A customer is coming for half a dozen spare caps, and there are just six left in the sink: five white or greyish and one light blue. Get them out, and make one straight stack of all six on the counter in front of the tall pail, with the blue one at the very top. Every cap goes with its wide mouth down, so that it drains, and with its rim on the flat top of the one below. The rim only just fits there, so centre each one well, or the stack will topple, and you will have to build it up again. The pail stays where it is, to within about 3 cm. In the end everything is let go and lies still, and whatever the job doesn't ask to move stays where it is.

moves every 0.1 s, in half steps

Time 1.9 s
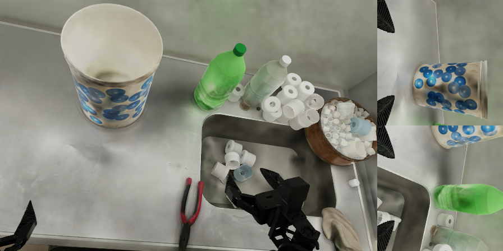C563 R582673301482557580598499522095e565663183 L443673284521528594598501478095e422618145

R518514509490492492483
R536530517480482482483
R561542531471472469486
R573552537466466464493
R584554540464464460500
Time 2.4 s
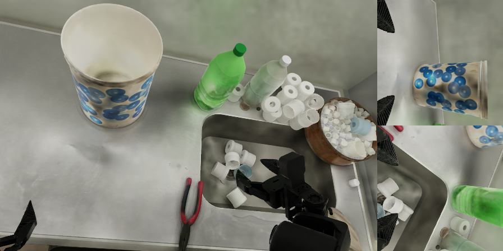C563 R593683307481577561589488543077e592653194 L443673284521528594598501478095e422618145

R585556540461462459500
R587556540461462459500
R589554539461462459500
R591564539463464458500
R594570540465466458500
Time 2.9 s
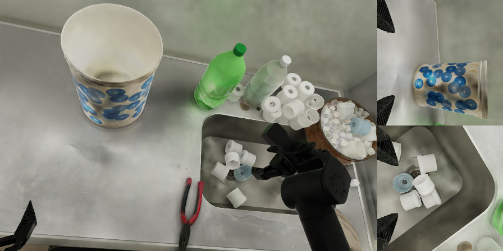C563 R613701315497596526562481576077e613634217 L443673284521528594598501478095e422618145

R580586535466468464500
R570594535469472467500
R551592529475478474500
R537584523480482482500
R528560519487488486500
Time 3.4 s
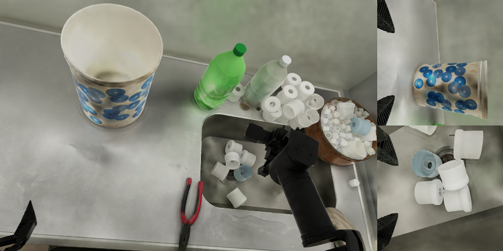C563 R628722321517598506540488591077e606634237 L443673284521528594598501478095e422618145

R519544513490492490500
R506520509495494495500
R499506504
hold
hold
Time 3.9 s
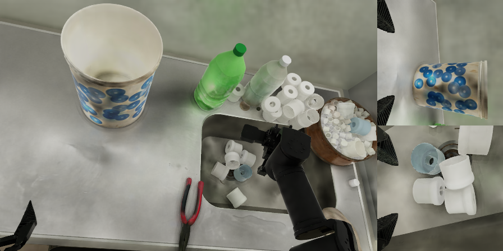C563 R630727323521598502536490593077e601636243 L443673284521528594598501478095e422618145

hold
R507532503
R513564506
R513574502
R509566502
R505548503
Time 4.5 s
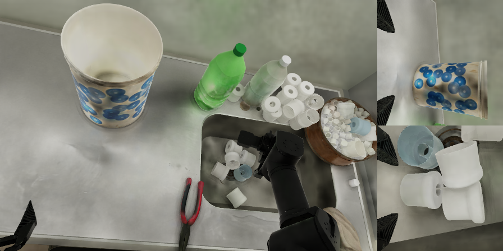C563 R634741323521598502536490593077e593638250 L443673284521528594598501478095e422618145

R504534501
R489516508
R476502511
R466498515
R469502510
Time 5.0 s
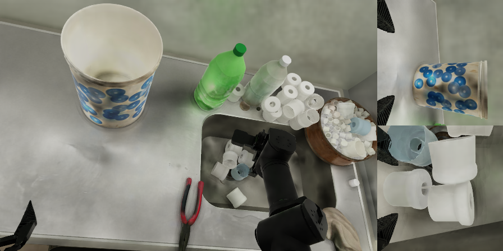C563 R630745326521598502536490593077e586637256 L443673284521528594598501478095e422618145

R471502510
R467502511
R465502511
R467502511
R467502511
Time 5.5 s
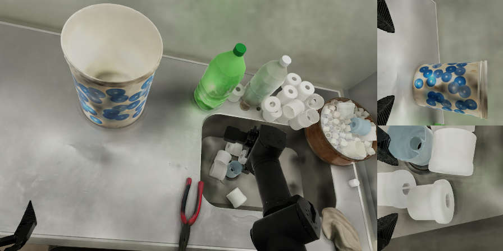C563 R624745328521598502536490593077e584638256 L443673284521528594598501478095e422618145

R467502511
R479502506
R492500502
hold
hold
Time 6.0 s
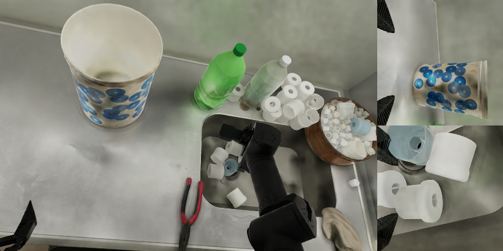C563 R619745330521598502536490593077e583639257 L443673284521528594598501478095e422618145

hold
hold
R502502498500500500466
R502502498500500500466
R502500500500500500473
R500500500500500500488
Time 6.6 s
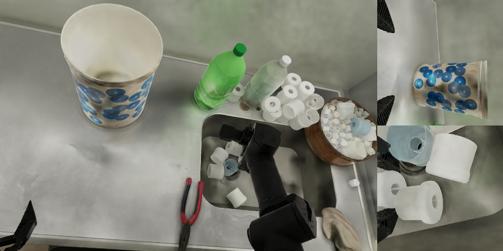C563 R619745329521598502536490593056e584639256 L443673284521528594598501478095e422618145

R500500500500500500488
R500500502500500500488
R498468500
R494434501
R484402501503496505490
R476384494502496512490
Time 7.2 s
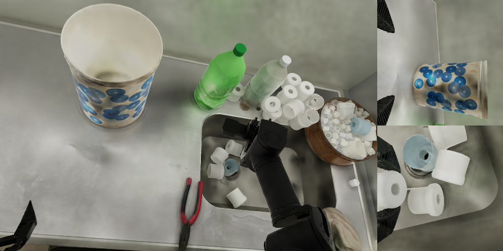C563 R616730329518598501536492593056e593638249 L443673284521528594598501478095e422618145

R456382493502494522490
R437384490502490530490
R424390489503488536490
R420394489503490538490
R405414486504490540490
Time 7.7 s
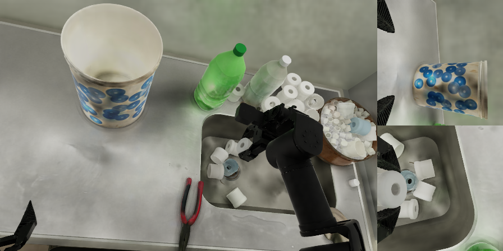C563 R599705326490600502529501596056e605633240 L443673284521528594598501478095e422618145

R391430485504488542490
R377460478503486544490e508504480
R371478479503486546490e501512484
R371496477503486544490
R365504478503488546490
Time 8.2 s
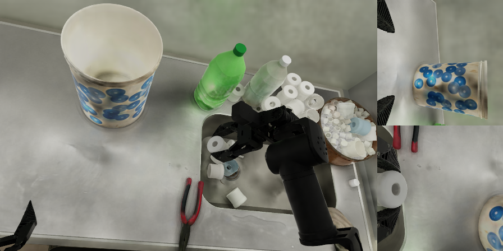C563 R564694321448586502515507599056e605637235 L443673284521528594598501478095e422618145

R360508475503488546490
R362508474503488546490
R360506475503488546490
R361508477503490546490
R359506477503490546490
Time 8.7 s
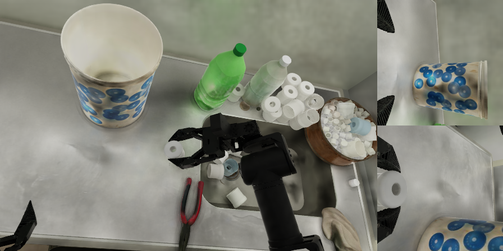C563 R529695315419558497501506600056e594649232 L443673284521528594598501478095e422618145

R361508477503490544490
R359508477504490542490
R358508475503492538490
R371508477502494530490
R384508478500496522490
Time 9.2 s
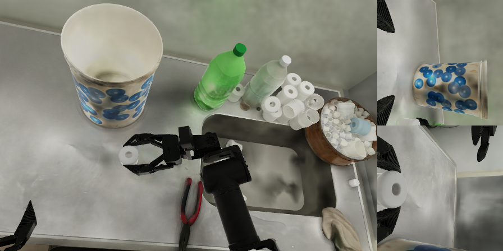C563 R497697310405531492492501600056e577659233 L443673284521528594598501478095e422618145

R413504485501498514490
R438502488500498510490
R471502496
R487502498
hold
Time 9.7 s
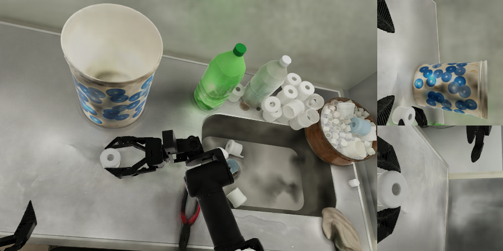C563 R487698308404525491491500600056e570661233 L443673284521528594598501478095e422618145

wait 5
R494514501
R488530500
R489528498
R496516499
R500506502e510494510
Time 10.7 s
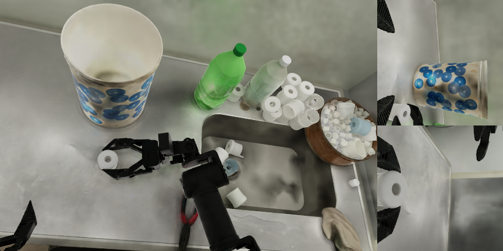C563 R484702308403525492491500600056e568661234 L443673284521528594598501478095e422618145

Re512494508
R506504499
hold
hold
hold
R502500500498500500522
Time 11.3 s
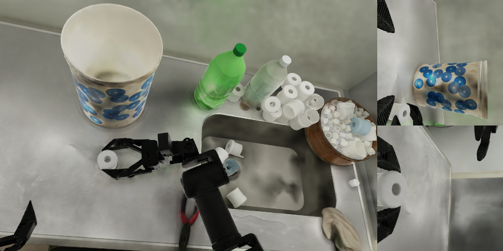C563 R485703308404525491491500600057e569660235 L443673284521528594598501478095e422618145

R502500500498500500522
R502500500500500500518
R502500500500500500508
R531488502e531490504
R562476506e549484500
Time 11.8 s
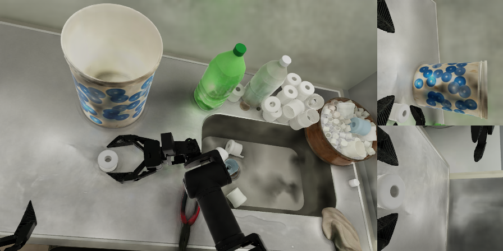C563 R488701308403524491491501600077e573659235 L443673284521528594598501478095e422618145

R603476516500500488500
R620474521498502480500
R635482534499508465500
R638496538499510453500
R638498540500508449500
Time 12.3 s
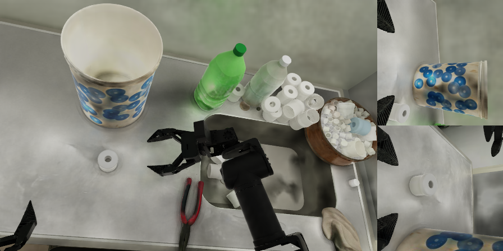C563 R519699314413549494497506600077e591650235 L443673284521528594598501478095e422618145

R637496542500508449500e551456512
R636496540500510449500e542458514
R633494541500512451500
R635496541502510449500
R632496539502510447500
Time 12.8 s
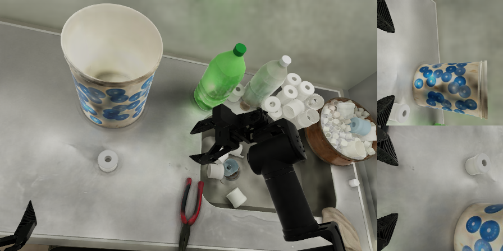C563 R553700323445583501510506599077e601639238 L443673284521528594598501478095e422618145

R632496539504512446500
R632496539506512448500
R630510537506512448500
R627524536504514448500
R611556533505512452500
